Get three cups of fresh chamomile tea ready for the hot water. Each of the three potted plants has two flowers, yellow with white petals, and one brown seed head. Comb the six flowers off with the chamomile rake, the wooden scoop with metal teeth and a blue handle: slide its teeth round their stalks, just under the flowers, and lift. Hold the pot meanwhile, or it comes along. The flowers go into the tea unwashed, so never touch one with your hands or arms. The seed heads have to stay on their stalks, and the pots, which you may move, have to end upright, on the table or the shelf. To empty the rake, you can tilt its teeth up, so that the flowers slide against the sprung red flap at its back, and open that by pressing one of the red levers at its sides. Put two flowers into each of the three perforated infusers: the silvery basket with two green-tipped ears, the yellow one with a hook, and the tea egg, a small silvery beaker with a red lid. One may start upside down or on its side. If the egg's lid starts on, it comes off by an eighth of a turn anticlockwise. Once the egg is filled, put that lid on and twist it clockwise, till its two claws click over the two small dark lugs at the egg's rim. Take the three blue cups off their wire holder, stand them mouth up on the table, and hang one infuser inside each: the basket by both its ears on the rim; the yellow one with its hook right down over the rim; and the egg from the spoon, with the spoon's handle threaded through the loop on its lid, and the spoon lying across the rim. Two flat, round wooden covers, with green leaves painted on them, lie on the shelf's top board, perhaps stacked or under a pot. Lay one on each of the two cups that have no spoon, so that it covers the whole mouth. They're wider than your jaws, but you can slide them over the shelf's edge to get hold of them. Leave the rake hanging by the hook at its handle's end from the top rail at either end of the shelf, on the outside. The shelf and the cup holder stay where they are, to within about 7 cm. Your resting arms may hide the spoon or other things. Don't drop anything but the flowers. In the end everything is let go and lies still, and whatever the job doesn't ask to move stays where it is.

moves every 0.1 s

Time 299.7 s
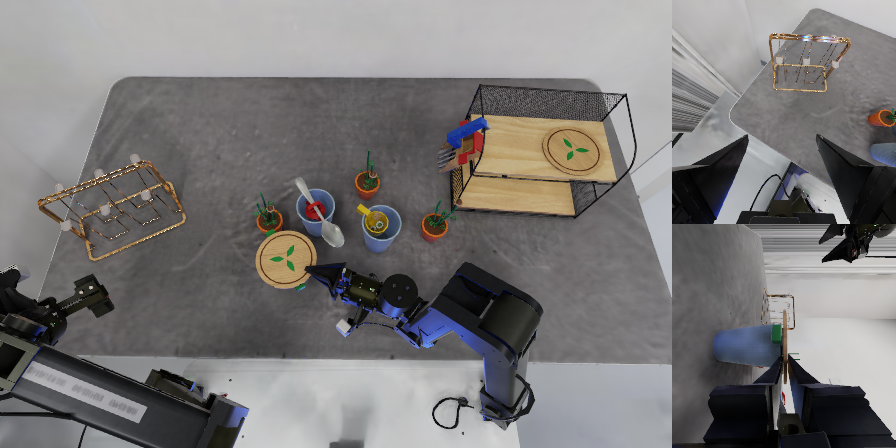C566 R484695310407501538499400500006 L392664285471582550587500550090

R501503501500501500516
R501503501499501500512
R501504501
R501503501
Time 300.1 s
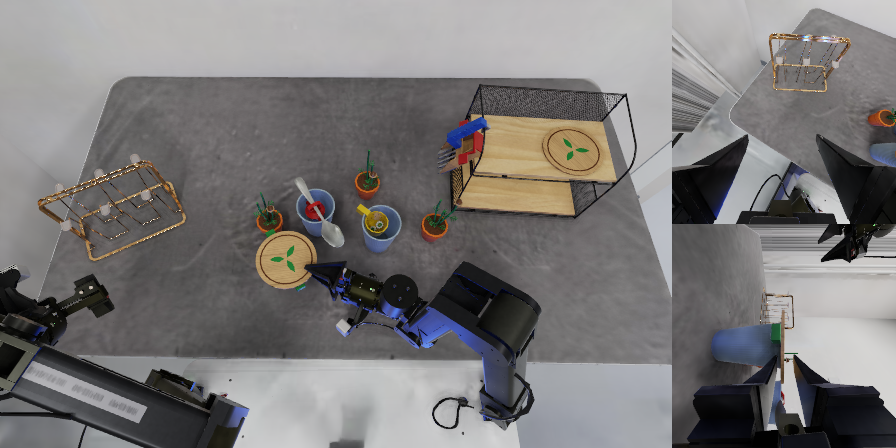C566 R485695310408500538500400500019 L392664285471582550587500550090

R500503500
R500503500
R500502500
hold
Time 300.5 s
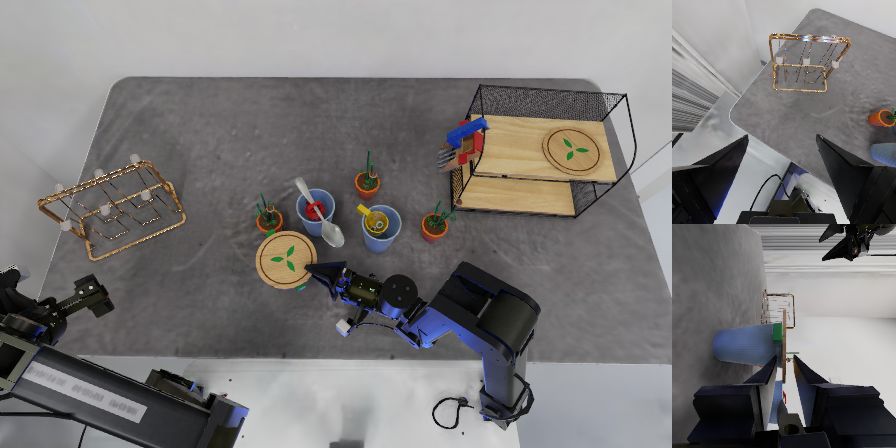C566 R485696310408501538499400501019 L392664285471582550587500550090

R515501495
R529501491500501500500
R536495496501504500540
R536489504502506501540
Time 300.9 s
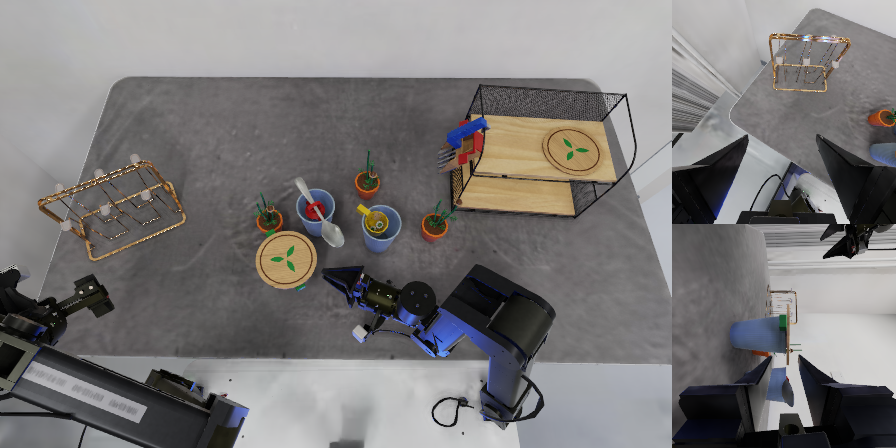C566 R495696309409503542498400502042 L392664285471582550587500550090

R534489507501507501527
R534491508501508501508
R535491510500508500500
R536491512500509500500
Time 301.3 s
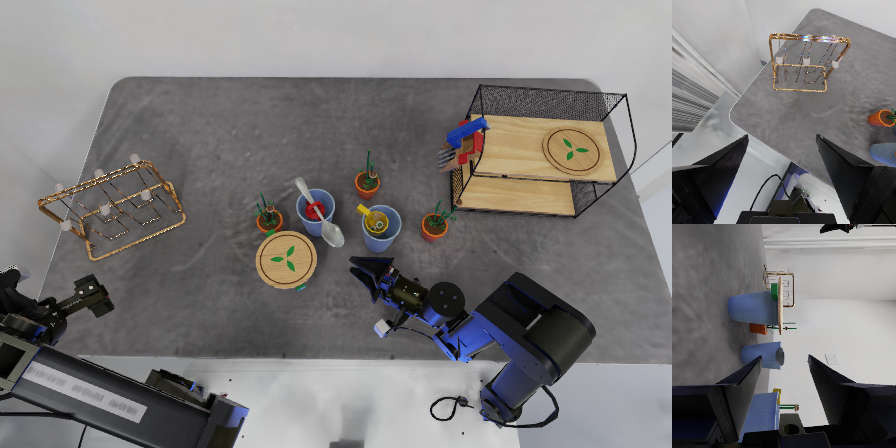C566 R509693313415502553498400502059 L392664285471582550587500550090

R535493511500509500500
R535495510499509499500
R535493511499509500500
R521496506499505500500
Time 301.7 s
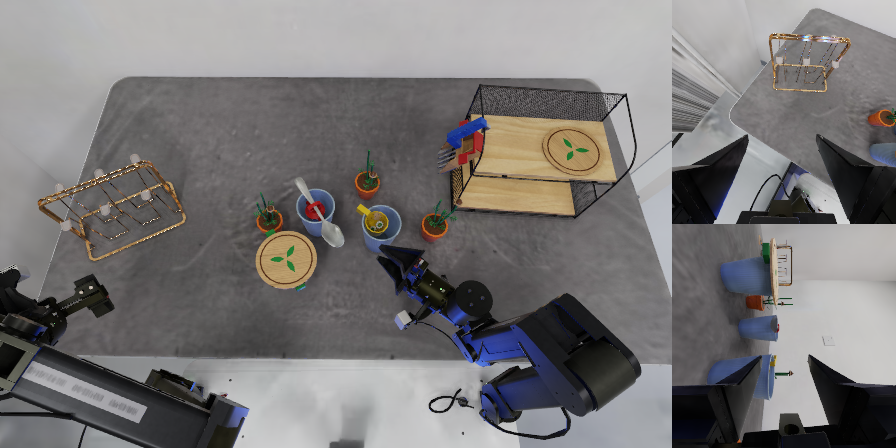C566 R522690317423503563499400502059 L392664285471582550587500550090

R521497506499505499500
R529496508499507499500
R536495511499509499500
R535497510499509499500
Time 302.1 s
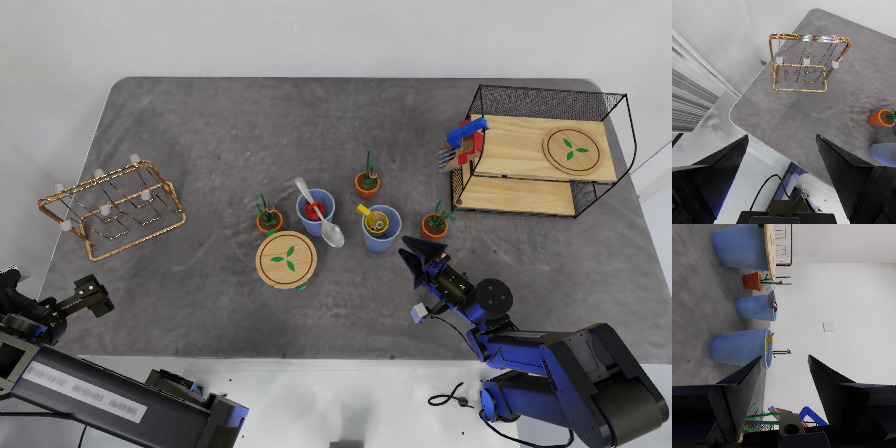C566 R534688321430504572498400503059 L392664285471582550587500550090

R535497510499509499500
R535497510499509499500
R521498505499504500500
R521499505499504500500
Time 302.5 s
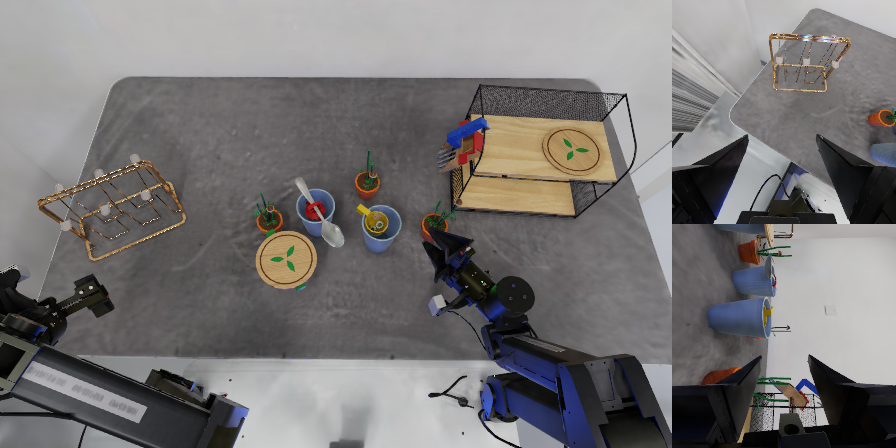C566 R546688325439505579498400505059 L392664285471582550587500550090

R528497507499507500500
R536496510500509499500
R536497511500509499500
R536497510500509499500
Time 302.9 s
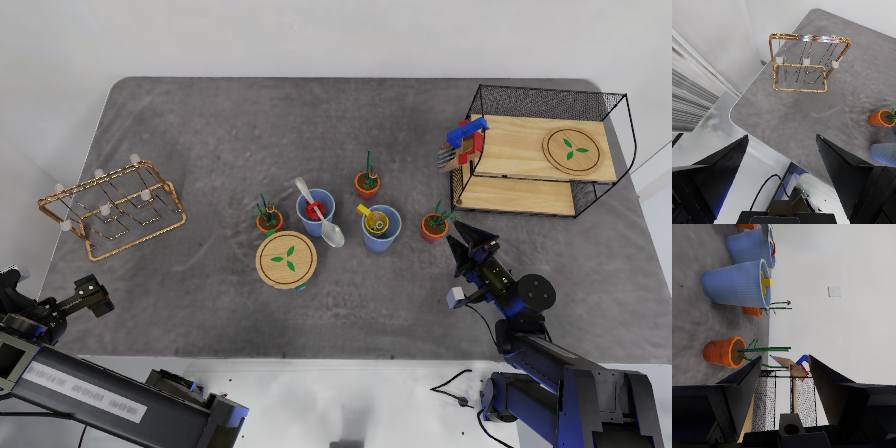C566 R560687328450507586499400507059 L392664285471582550587500550090

R536496510500509499500
R521497506500505499500
R521497507501505499500
R529497508500507499500
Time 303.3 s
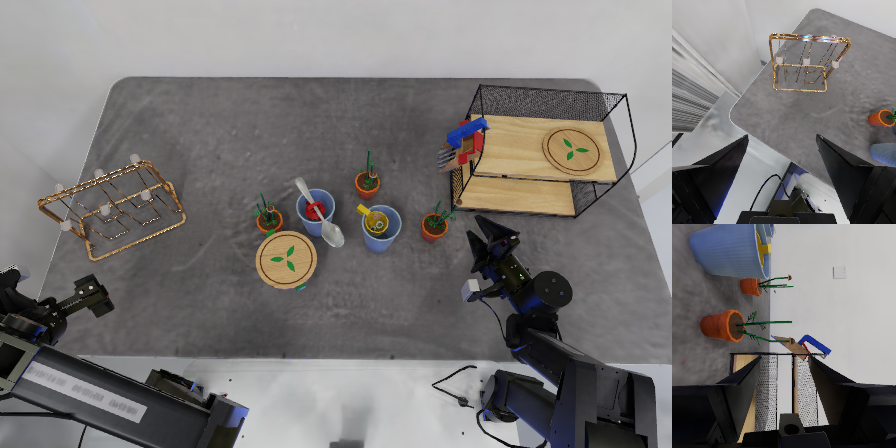C566 R570688331459508591500400509059 L392664285471582550587500550090

R537495511501509498500
R521496507501505499500
R521497506501505499500
R529495508501507498500
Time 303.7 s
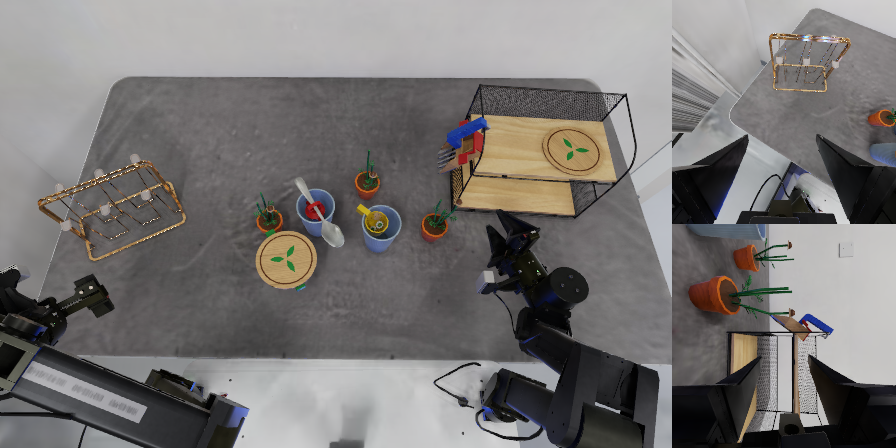C566 R581687334469509595500400510059 L392664285471582550587500550090

R537494511501510498500
R522496507501506499500
R523498507500506499500
R531496509500508498500
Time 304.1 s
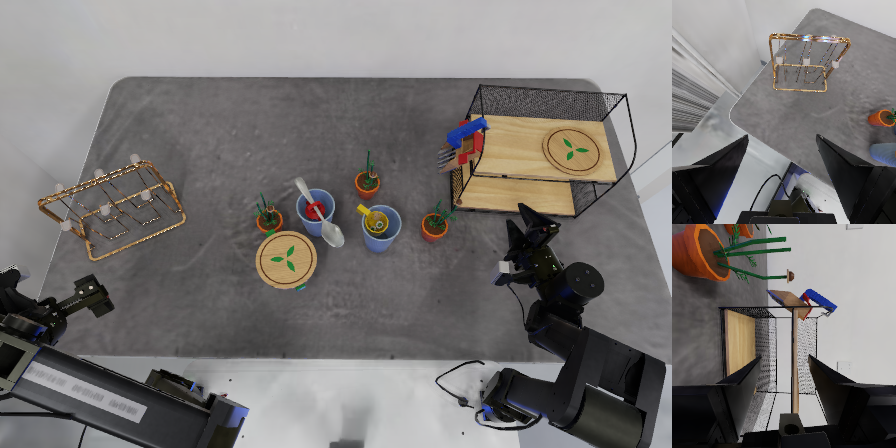C566 R592687337479510597501400510059 L392664285471582550587500550090

R538495511500510498500
R523497506500506499500
R524498507500506499500
R530497509500508499500
